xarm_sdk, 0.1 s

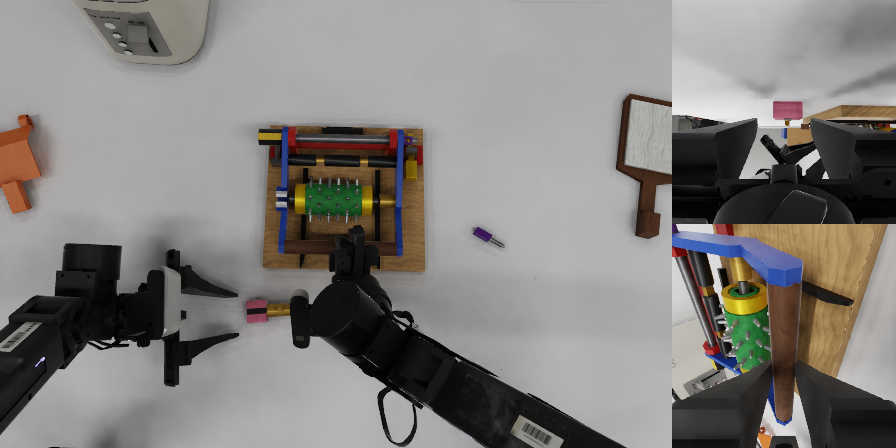R 299 -3 57, 73 26 -63, -66 0 -75, 19. L 210 146 26, 7 -86 -50, 100 8 -1, 49. Camera 160 5 759, 24 0 -97, 2 -100 0
right.set_servo_cartesian([298.9, -3.2, 57.2, -130.1, 9.7, -78.7])
right.set_gripper_position(185)
left.set_servo_cartesian([210.4, 146.1, 25.9, -179.3, 60.1, 95.4])
left.set_gripper_position(468)

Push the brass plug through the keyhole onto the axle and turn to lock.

right.set_servo_cartesian([299.0, -2.9, 57.3, -130.1, 9.8, -78.7])
right.set_gripper_position(0)
left.set_servo_cartesian([215.3, 134.2, 18.2, -179.8, 59.8, 95.6])
left.set_gripper_position(481)
